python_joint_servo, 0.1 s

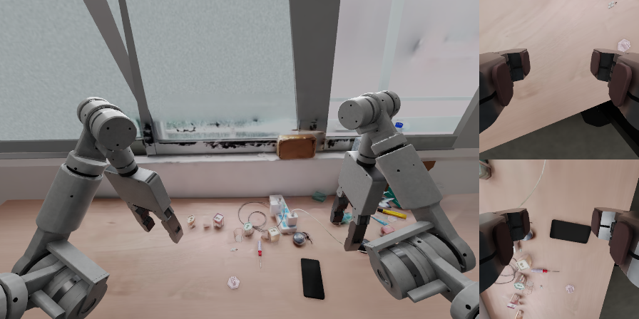R joints 166 -98 69 59 22 -132 -64, 578 -352 201, 0 -2 -100, -100 0 0, 101. L joints -138 -99 120 -99 -23 132 -23, 570 251 216, 16 -8 -98, -42 -91 1, 102. Torso joints 323. Base. Head 0 32. Camera 54 -1 822, 85 0 -53, 0 -100 0
right.servo_j([2.889, -1.715, 1.212, 1.029, 0.388, -2.298, -1.111])
right.gripper.move(0.101)
left.servo_j([-2.417, -1.728, 2.100, -1.720, -0.405, 2.308, -0.400])
left.gripper.move(0.102)
torso.move(0.323)
base.move(0.000, 0.000, 0.000)
head.move(0.000, 0.556)

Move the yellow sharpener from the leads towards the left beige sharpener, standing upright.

base.move(0.010, -0.001, 0.000)
